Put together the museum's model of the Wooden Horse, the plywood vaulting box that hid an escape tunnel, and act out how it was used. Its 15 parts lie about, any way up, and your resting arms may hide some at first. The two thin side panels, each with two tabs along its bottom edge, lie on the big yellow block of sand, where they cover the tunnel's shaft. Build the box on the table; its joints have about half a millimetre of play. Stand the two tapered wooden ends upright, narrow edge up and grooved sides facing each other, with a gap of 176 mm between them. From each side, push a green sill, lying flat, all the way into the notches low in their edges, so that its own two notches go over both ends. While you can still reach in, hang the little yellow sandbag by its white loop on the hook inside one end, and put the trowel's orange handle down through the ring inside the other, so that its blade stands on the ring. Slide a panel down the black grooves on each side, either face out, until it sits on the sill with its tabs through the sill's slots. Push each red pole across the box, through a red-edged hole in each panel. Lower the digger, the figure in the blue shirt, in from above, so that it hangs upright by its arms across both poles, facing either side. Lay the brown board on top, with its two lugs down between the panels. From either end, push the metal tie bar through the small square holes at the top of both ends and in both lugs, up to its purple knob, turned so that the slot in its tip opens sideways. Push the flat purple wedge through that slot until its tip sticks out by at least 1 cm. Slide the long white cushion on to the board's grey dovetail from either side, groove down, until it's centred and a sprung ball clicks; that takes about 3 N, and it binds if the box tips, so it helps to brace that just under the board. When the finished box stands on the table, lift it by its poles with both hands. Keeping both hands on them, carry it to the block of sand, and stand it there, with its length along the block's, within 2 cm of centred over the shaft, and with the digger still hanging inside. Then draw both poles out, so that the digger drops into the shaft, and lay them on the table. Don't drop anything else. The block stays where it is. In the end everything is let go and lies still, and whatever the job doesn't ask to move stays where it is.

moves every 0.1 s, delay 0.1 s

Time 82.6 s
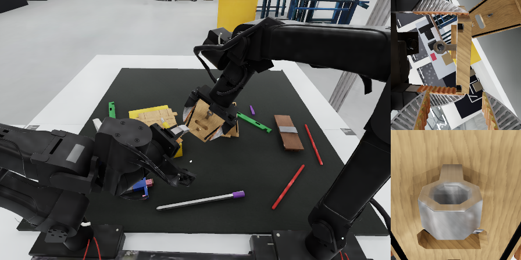C541 R504587349451587493581543461077 L496581338553522582457590503036

L507508500499504502500
L507506498499505502500
L507505496499505501500
L506504496499505501500
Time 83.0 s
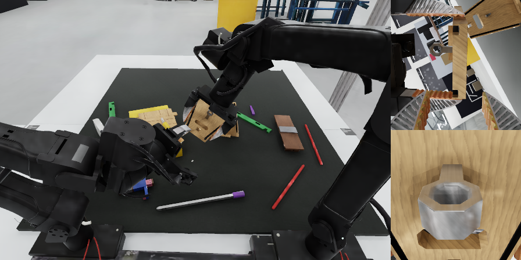C541 R504587349451587493581543461077 L496582339553523582456590503036

L506505496499505501500
L505505496499504501500
L504504496499504501500
L503501497
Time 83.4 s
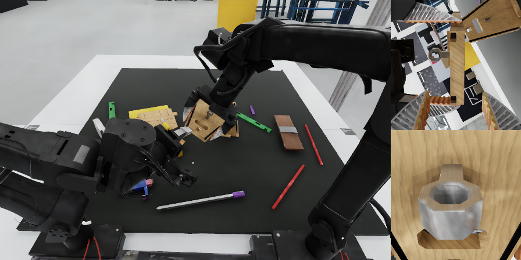C541 R504587349451587493581543461077 L497583338554524580455589503036

L502501498
hold
hold
hold
